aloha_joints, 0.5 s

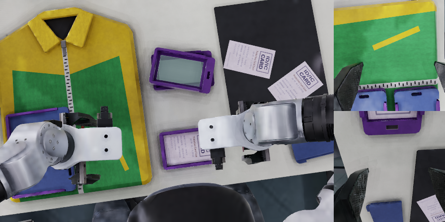R joints -77 -60 94 -34 60 64 5, 174 -130 40, 1 5 -100, 100 -4 1, 67. L joints -64 80 -82 -33 -32 33 -37, 182 121 68, -3 -36 -93, -100 9 0, 79. Camera 93 17 987, 15 -2 -99, -14 -99 0
[-1.118, 1.403, -1.433, -0.581, -0.558, 0.582, -0.641, 0.96, -1.349, -1.049, 1.639, -0.585, 1.055, 1.116, 0.082, 0.82]

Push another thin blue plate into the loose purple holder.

[-1.118, 0.699, -1.229, -0.533, -0.988, 1.279, -0.108, 0.98, -1.135, -1.596, 1.924, 0.070, 0.434, -0.399, 0.622, 0.83]
